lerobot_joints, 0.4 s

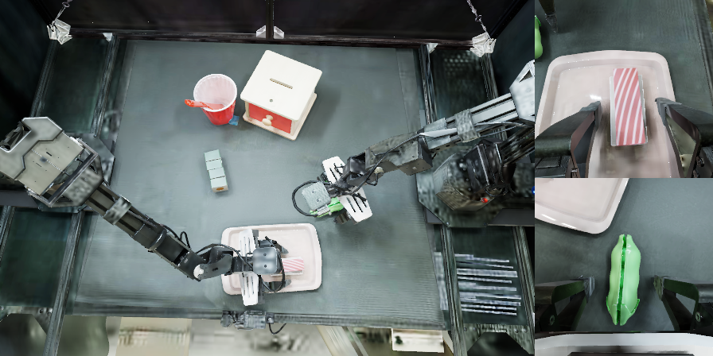R joints 5 -1 49 15 25 -33, -59 -162 16, -14 27 -95, 89 46 0, 65. L joints -32 32 12 -90 -31 63, -206 -59 25, 9 -80 -59, -99 -12 0, 54. Camera -311 -21 878, 34 1 -94, 4 -100 0
{"right_j1.pos": 5.4, "right_j2.pos": -0.7, "right_j3.pos": 48.8, "right_j4.pos": 14.8, "right_j5.pos": 25.4, "right_j6.pos": -33.1, "right_grip.pos": 100, "left_j1.pos": -32.2, "left_j2.pos": 32.4, "left_j3.pos": 11.7, "left_j4.pos": -89.8, "left_j5.pos": -31.4, "left_j6.pos": 62.8, "left_grip.pos": 84}

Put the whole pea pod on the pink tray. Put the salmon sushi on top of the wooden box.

{"right_j1.pos": 6.1, "right_j2.pos": -0.5, "right_j3.pos": 48.1, "right_j4.pos": 14.8, "right_j5.pos": 24.8, "right_j6.pos": -32.6, "right_grip.pos": 19, "left_j1.pos": -31.9, "left_j2.pos": 31.8, "left_j3.pos": 10.9, "left_j4.pos": -89.0, "left_j5.pos": -31.5, "left_j6.pos": 62.3, "left_grip.pos": 25}
